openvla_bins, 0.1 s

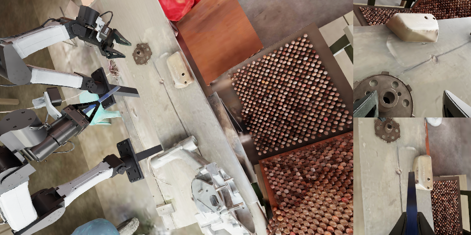R -243 -35 528, 47 -61 64, 59 -31 -74, 10. L -218 -290 755, 94 34 6, -31 91 -27, 61. Camera 704, -40 5 -91

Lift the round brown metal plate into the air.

128 128 128 128 128 128 0 127 126 129 133 131 126 161
